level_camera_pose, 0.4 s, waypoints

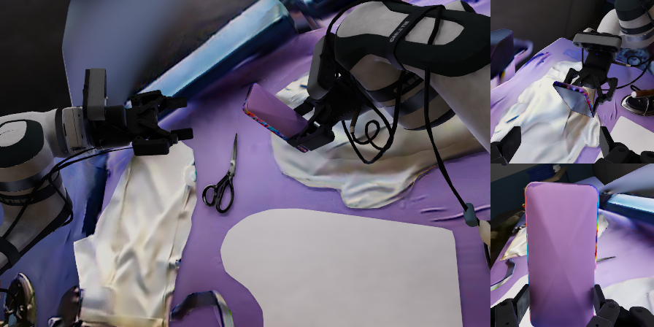R -259 687 339, -90 44 -5, 9 30 95, 72. L -416 562 343, 82 54 19, 37 -23 -90, 89. Camera 893, -44 83 34, 88 47 0
R435672335410544495509530595072 L396640336582554519537477410089

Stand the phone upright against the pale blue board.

R425669332405522480484521597032 L402641334589546506517480404089
